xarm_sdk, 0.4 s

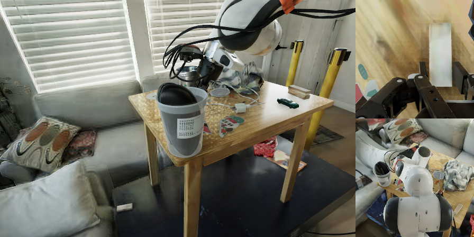R 590 205 18, 30 30 -91, 71 -71 -1, 36. Camera 163 590 284, 70 -53 -48, -63 -78 -7
arm.set_servo_cartesian([590.1, 204.7, 18.2, -179.7, -25.1, 44.9])
arm.set_gripper_position(351)

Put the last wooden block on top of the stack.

arm.set_servo_cartesian([589.8, 203.4, 18.9, -179.7, -25.1, 44.5])
arm.set_gripper_position(140)
